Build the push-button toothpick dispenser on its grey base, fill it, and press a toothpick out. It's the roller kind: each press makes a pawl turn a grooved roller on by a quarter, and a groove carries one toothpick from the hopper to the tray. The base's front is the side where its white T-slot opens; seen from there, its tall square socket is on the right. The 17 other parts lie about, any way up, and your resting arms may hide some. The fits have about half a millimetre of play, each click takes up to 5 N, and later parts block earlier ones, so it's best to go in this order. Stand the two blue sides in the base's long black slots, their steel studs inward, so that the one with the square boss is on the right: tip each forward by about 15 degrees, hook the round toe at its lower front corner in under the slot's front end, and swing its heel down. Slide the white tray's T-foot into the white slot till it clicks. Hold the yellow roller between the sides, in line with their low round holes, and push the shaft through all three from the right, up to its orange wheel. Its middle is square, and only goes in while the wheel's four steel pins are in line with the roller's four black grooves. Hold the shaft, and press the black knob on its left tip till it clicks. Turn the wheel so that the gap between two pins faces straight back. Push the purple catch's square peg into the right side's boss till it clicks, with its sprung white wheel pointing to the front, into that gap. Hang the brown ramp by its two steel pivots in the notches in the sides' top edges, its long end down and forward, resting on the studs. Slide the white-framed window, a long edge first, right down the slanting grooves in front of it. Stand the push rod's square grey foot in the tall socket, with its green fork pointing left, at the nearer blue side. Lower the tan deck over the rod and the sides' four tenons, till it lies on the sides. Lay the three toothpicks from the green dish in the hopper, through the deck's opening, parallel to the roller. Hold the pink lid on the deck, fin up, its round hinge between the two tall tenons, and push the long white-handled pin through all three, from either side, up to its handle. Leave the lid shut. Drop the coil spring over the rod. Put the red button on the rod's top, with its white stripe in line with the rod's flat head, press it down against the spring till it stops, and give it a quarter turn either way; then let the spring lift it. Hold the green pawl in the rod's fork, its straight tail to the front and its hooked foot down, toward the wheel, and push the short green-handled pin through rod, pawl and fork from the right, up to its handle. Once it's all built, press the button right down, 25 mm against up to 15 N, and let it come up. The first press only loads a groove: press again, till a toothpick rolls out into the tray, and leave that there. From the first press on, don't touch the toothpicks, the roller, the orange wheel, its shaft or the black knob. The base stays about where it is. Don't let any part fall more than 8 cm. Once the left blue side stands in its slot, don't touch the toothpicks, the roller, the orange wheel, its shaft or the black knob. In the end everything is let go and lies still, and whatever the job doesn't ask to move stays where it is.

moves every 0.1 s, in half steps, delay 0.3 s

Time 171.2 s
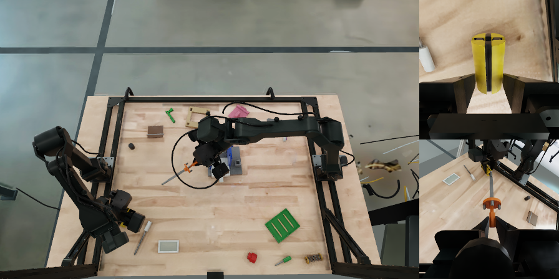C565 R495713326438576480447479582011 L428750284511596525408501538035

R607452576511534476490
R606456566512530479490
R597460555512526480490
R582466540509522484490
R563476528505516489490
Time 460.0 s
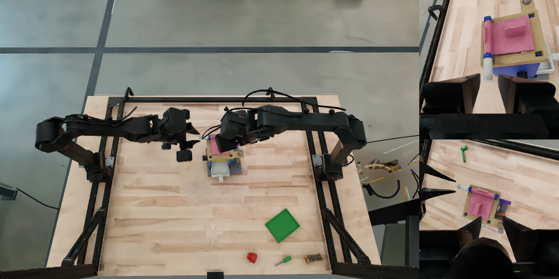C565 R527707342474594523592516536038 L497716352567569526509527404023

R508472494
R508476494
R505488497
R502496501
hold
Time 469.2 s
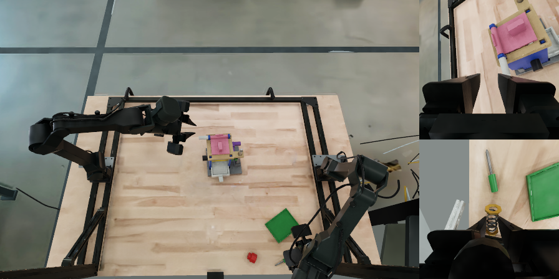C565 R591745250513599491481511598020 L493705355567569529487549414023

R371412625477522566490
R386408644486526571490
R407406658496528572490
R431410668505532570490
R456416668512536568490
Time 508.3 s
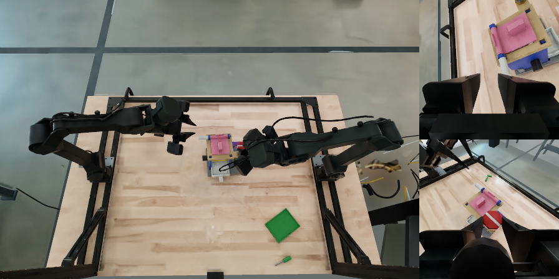C565 R533706337446570548566499575032 L493705355567569529487549414023

R500514500
R500508500
R500506500
R500504500
hold
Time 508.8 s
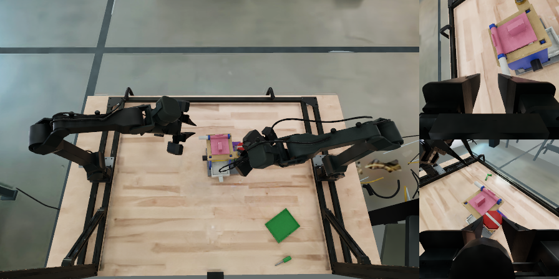C565 R533708337446569548566499575032 L493705355567569529487549414023

R502506501
R504510499
R502510499
R502510501
R500510500
R500510500
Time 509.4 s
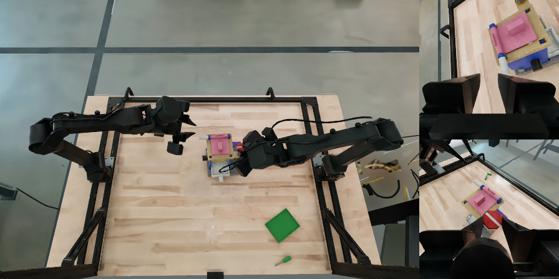C565 R534709337446569548566499575032 L493705355566569529487549414023

R500510500
R500510500
R500506500
R502504501
R500502500
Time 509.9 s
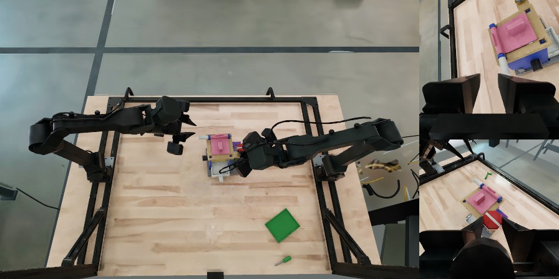C565 R533711337446569548566499575032 L493705355566569529487549414023

R502504501
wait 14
R499504498
R500510500
R500512500
R500512500
R498506499500486500490
R500506500502470499490
R501506498503462497490
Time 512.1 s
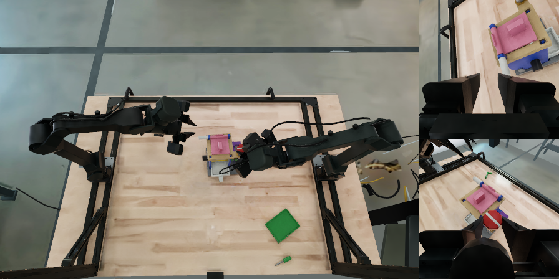C565 R533712337446569548566500575032 L493705355567569529487549414023

R501506498503462497490
R501506498502462499490
R502506499502462499490
R502506499503462497490
R501506498503462497490
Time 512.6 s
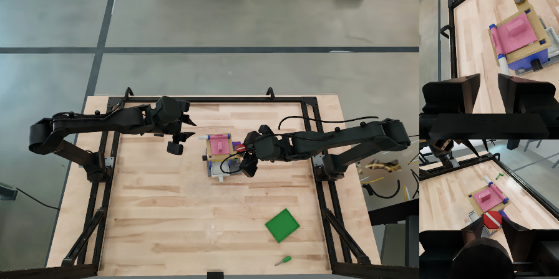C565 R533712337435568533545499590032 L493705355567569529487549414023

R501508498503462497490
R502508499502462499490
R503508497501462498490
R503508497501462496490
R501506498503462497490
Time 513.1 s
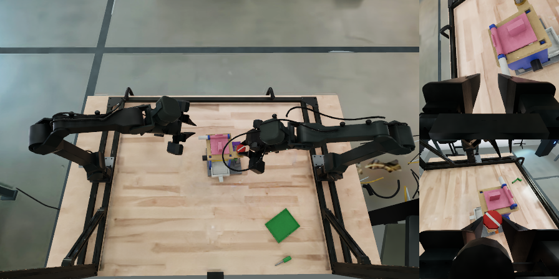C565 R533712337428568510513498599032 L493705355567569529487549414023

R501506498502462499490
R502508499502462499490
R503506497503464497490
R502506499503464497490
R502508499501464496490
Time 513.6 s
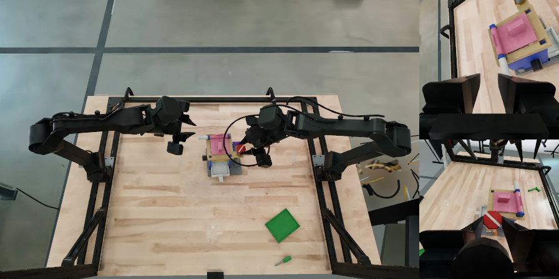C565 R534712337428568486480498598032 L493705355567569529487549414023

R502506499501462496490
R502506499503462497490
R502506499502462499490
R502506499502464499490
R502506499502464499490
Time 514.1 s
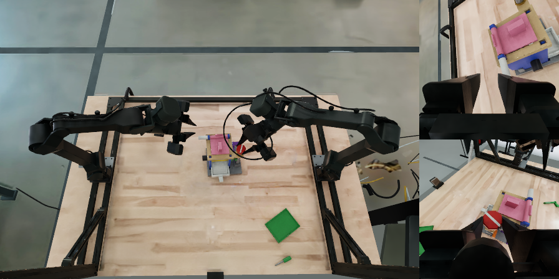C565 R534712337435568466452498588032 L493705355567569529487549414023

R502506499503462497490
R500506500501478496490
R500506500501492498490
R499494502
R502486501
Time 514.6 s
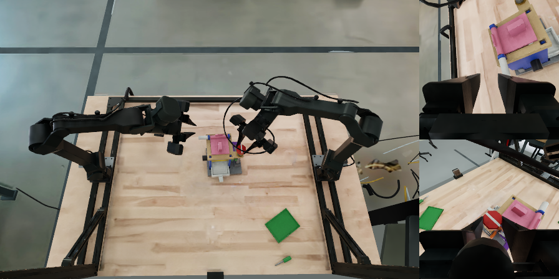C565 R535712336450568447425497566032 L493705355567569529487549414023

R499480502
R500474500
R499472502
R500472500
R500482500
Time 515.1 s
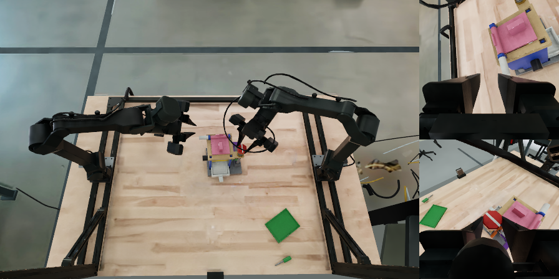C565 R535710336453569446424499565032 L493705355567569529487549414023

R499492502
hold
hold
R498498501502502501514
R498498501502502501512
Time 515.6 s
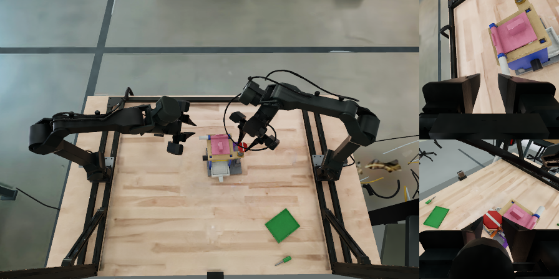C565 R535706336453570446424499565032 L493705355567569529487549414023

R500498500500500500511
hold
hold
hold
hold
R507492506
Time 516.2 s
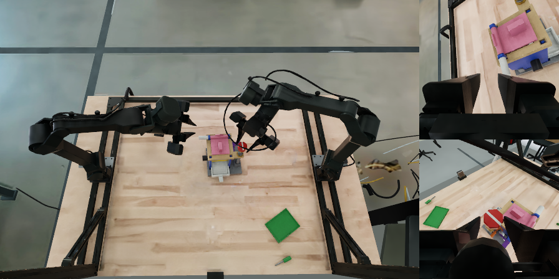C565 R535706336453570446424499566043 L493705355567569529487549414023

R511484513
R514480516
R515478515
R511484512
R505492505
hold
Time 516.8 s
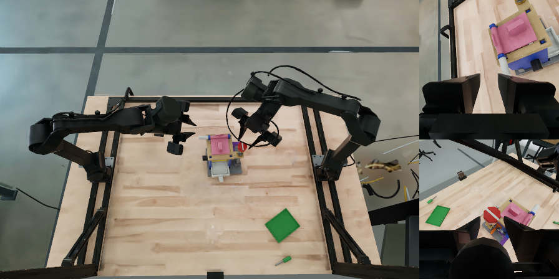C565 R537703339452570447425499566043 L493705355567569529487549414023

hold
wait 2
R506490508
R523470523
R525464528
R517480513
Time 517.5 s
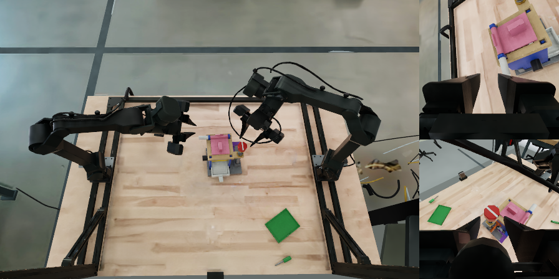C565 R538701340452570446425499566043 L493705355567569529487549414023

R503496503
hold
hold
hold
hold
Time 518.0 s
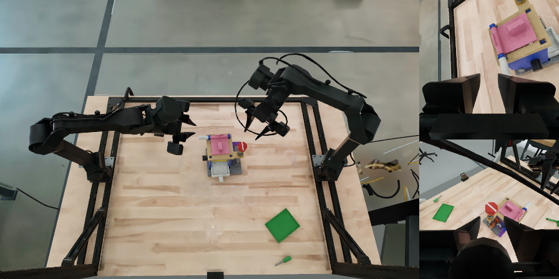C565 R542696344452569446424499565043 L493705355567569529487549414023

hold
R492502506502502501500
R469508529504506501500
R440518558505514504500
R415530588508520509500
R395538613509526511500
R383550633509530511500
R379558646508532515500
R381566653510534517500
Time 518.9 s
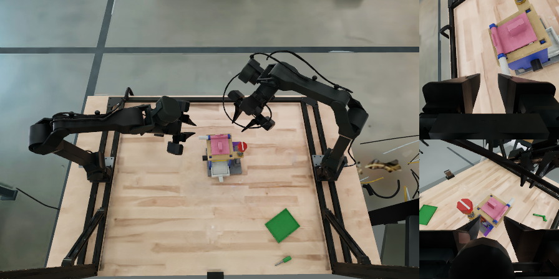C565 R531700354446570453430494571043 L493705355567569529487549414023

R391572654510534517500
R406572648507534519500
R424572636505532518500
R439568618503528518500
R455558598504524516500
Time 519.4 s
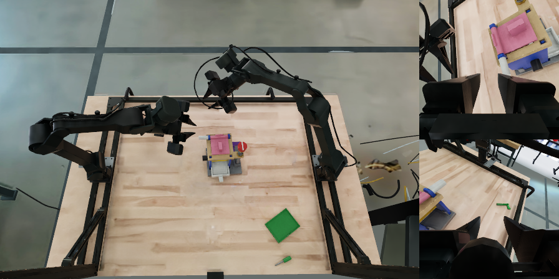C565 R500719393427564478456480588043 L493705355567569529487549414023

R471544571502518513500
R485524544502510509500
R493508517
R497500503
hold
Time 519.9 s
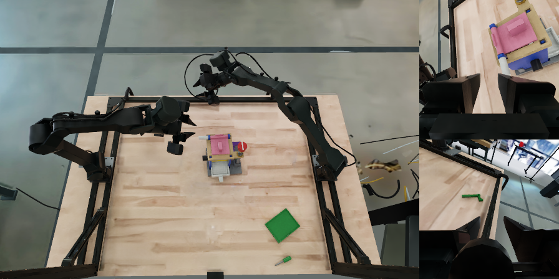C565 R488735417417555496478473594043 L493705355567569529487549414023

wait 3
L488526520504496514500
L454588568517488549500
L401644613530484590500
L355660623531488617500
L345628599519496614500
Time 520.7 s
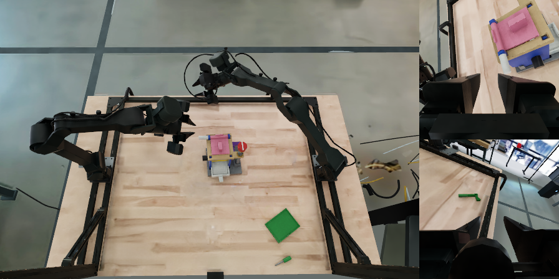C565 R487736419416554498479472594043 L491709358561573532485550414023

L387574561508500579500
L452528524503502534500
L492504506502500507500
hold
hold
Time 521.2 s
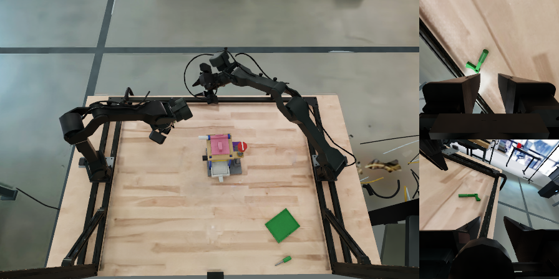C565 R487736418416554498479472594043 L462738380492587548451539422023

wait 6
L501504502500504506500
L506516514501514525500
L509532526503524547500
L514544531503534563500
L516548532502536567500
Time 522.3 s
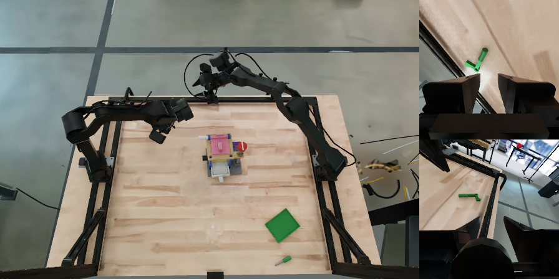C565 R487736418416554498479472594043 L462739381489586549448537423023

L515544527500532558500
L510530517500520537500
L504514507499508516500
hold
hold
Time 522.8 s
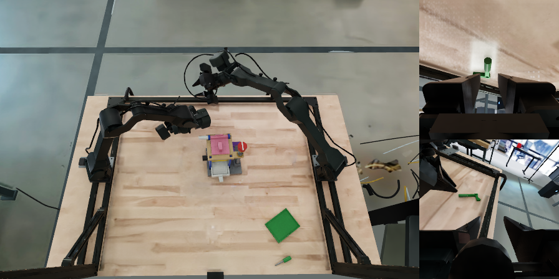C565 R487736418416554498479472594043 L465750387464574556419505442023

hold
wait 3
L497506503500500500506
L496510505500502500506
L493516509
L493516510
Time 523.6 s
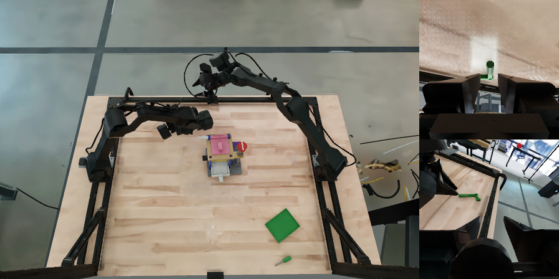C565 R487736418416554498479472594043 L465751388462573557417502444024

L494510507
L496508505
L496508507
L494508507
L495508505
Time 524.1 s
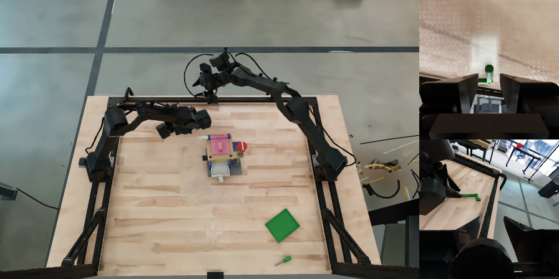C565 R487736418416554498479472594043 L464754390463573557417502444028

L496508505
L496508505
L497506503
L498504501
hold
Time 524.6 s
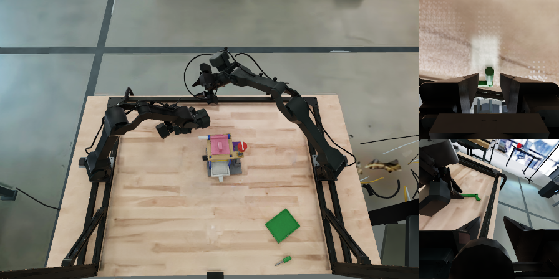C565 R487736418416554498479472594043 L463756391463573557417502444028

L500502500500500500471
L500502500500500500471
L500500500500500500483
L500500500500500500489
L500500500500500500489
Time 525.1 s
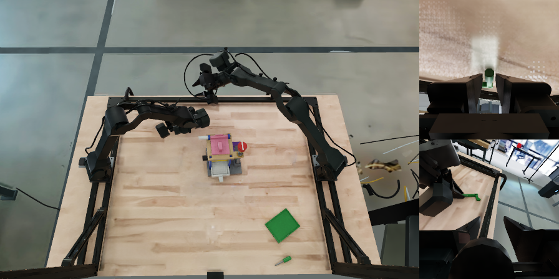C565 R487736418416554498479472594043 L462756392463573557417502444014

L500500500500500500489
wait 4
R510492495498498501500 L500496500
R518488488495496503500 L500490500
R523488484493496502500 L500488500
R521488483493496504500 L500486500
R521490483493496504500 L500486500
R521490483493496504500 L502486501
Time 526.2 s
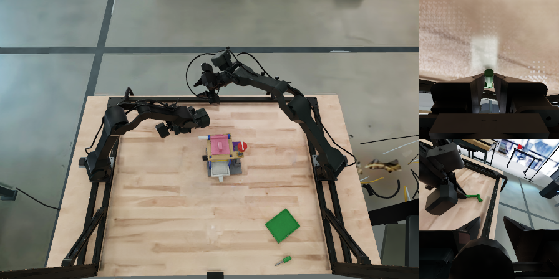C565 R489734417415553495478474594043 L462755392463573557417502444011

R514494487 L501492502
R513496485495496503493 L504484501495500496490
R514496481493492502493 L504476499491498493490
R517496476491490504495 L507470498488498492490
R519494478492492506500 L505470497488500492490
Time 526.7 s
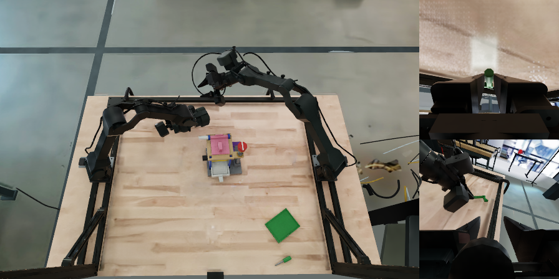C565 R494731413414550490477478595042 L462753391463573557417502444011

R519496476492492506500 L507468498490500493490
R514498481493494504500 L504476499491500493490
R512498480493494504493 L505480497490500493490
R513500475493492504493 L505482497488500492490
R516500471490490505500 L507478498486500490490
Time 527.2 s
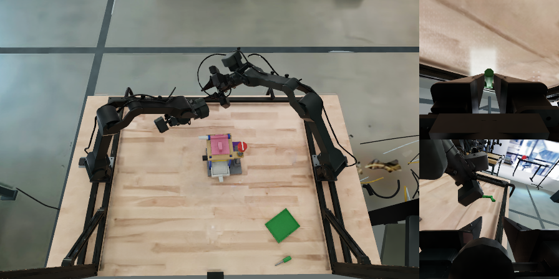C565 R498729408413545481472484595036 L464746391467580549418501443011

R516498473490490505500 L507478496486500490490
R515498477490492505500 L507480498488500490490
R513500477491492504500 L507482498488500490490
R512502472490490505500 L509482496487500488490
R513500470490488505500 L509480496485500487490
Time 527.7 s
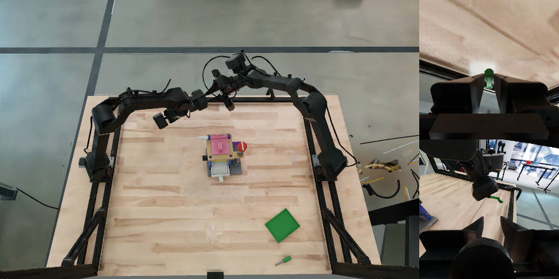C565 R501728403412539472466490593030 L465741390472588540418500443011

R513502470490488505500 L509480498485502485490
R508500479493492504500 L505486497490502491490
R503504476493492504500 L505488497490502491490
R498504472495490505500 L507486496489500488490
R495504467493488504500 L509484498487500486490
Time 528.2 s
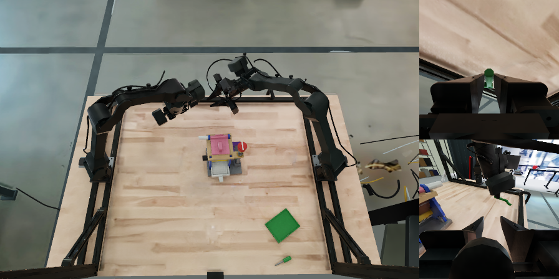C565 R504728396413532462459496591030 L467737389481594529418501443011

R495506467493486504500 L509482496489502487490
R496506476493490502500 L507488498491502489490
R499504489 L511484497487504482490
L514476494482504474490
L510478495485504479490
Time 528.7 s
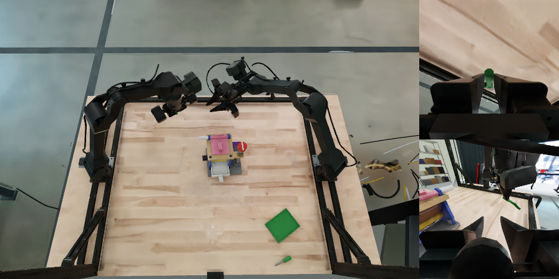C565 R504728390416526453451499587030 L469734388491598520418504443011

L514480496486504477490
L516478494483506472490
L521474491481508465490
L519478491483510466490
L521480491485512465490
